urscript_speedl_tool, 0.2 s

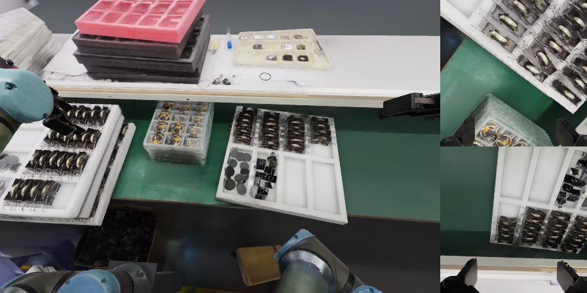R 376 327 278, 3 87 48, -100 1 5, 88. L -424 430 364, 11 97 24, -57 -14 81, 88. Camera 753, -2 85 53, 100 3 0

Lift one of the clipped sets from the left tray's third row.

speedl(in_tool([0.000, 0.000, 0.000, 0.00, 0.00, 0.00]), a=5) # right
rq_move(0) # right
speedl(in_tool([0.065, 0.078, 0.118, 0.29, 0.27, 1.08]), a=5) # left
rq_move(0) # left
